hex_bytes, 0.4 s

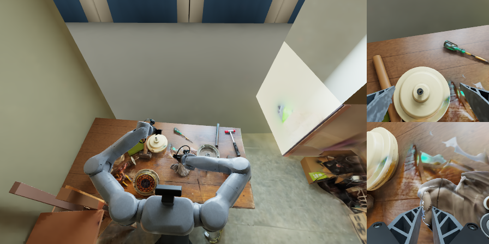R -34 1126 525, -38 79 48, 86 49 -13, 9. L -204 958 665, 13 82 55, 97 -1 -23, 82. Camera 1204, 1 78 62, 100 -1 0

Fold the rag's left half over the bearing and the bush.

8478CB75DB137FD962FFF800800800800800800000
